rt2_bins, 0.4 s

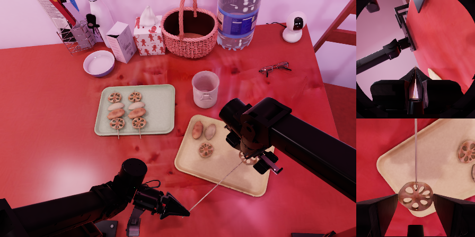R 242 -129 132, 8 -8 -99, 73 68 0, 54. L 88 42 97, -25 -92 -31, 36 20 -91, 1. Camera 2 -4 778, 48 11 -87, 7 -99 -9

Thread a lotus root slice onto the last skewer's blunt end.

0 121 135 127 128 128 127 109 128 128 128 128 128 128 255
